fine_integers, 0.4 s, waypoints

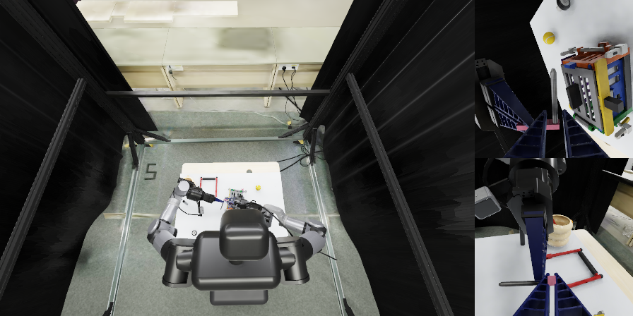R 305 58 213, 38 89 -25, 93 -35 15, 7. L 300 86 186, -23 -84 -50, 31 43 -85, 20. Camera 40 -1 1440, 42 -1 -91, -2 -100 1
30500,5781,21279,-16562,-13005,-14224,738,29994,8622,18619,-5991,-26169,15506,2009

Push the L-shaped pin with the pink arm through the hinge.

30493,5798,21288,-16555,-13016,-14231,0,31039,12484,20941,-6001,-26159,15486,1992
